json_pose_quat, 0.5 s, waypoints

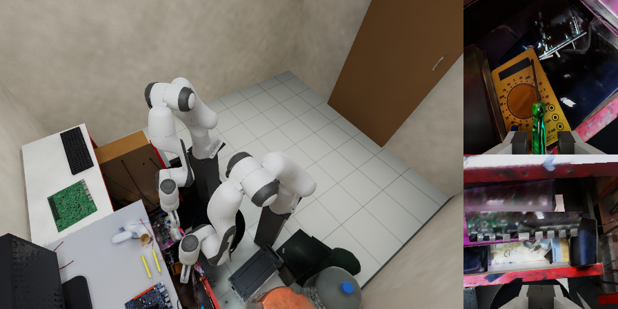R 451 -108 229, 15 -8 -99, -43 -90 1, 0. L 562 115 174, 15 -10 -98, -83 -56 -7, 24. Camera 624 441 1429, -46 -36 -81, -62 78 0
{"right": {"position": [0.451, -0.108, 0.229], "rotation": [0.021, 0.972, -0.219, 0.080], "gripper": 0.000}, "left": {"position": [0.562, 0.115, 0.174], "rotation": [0.009, 0.877, -0.471, 0.090], "gripper": 0.024}}

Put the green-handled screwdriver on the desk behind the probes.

{"right": {"rotation": [0.021, 0.972, -0.219, 0.079]}, "left": {"position": [0.564, 0.114, 0.161], "rotation": [0.009, 0.877, -0.472, 0.092], "gripper": 0.000}}
